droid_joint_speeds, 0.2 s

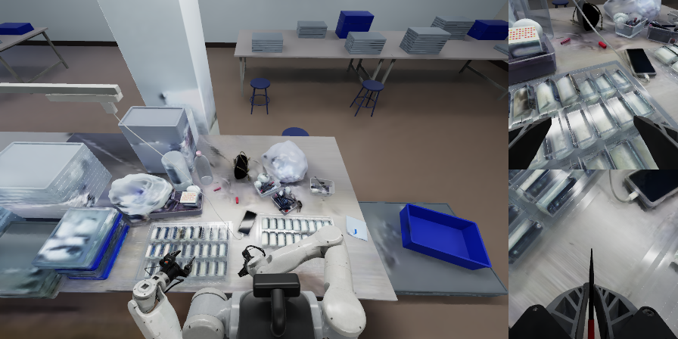R joints -18 -73 -17 -123 125 11 -77, 245 89 90, 33 25 -91, 60 -80 0, 5. L joints 121 -80 -151 -123 1 31 -81, 259 394 174, 76 -32 -56, -37 -93 2, 80. Camera -46 59 1202, 64 0 -76, 1 -100 0

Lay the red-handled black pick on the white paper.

[0.00, -0.01, -0.01, 0.02, 0.00, 0.00, 0.02, 1.00, 0.00, 0.00, 0.00, 0.00, 0.00, 0.00, 0.00, 0.00]
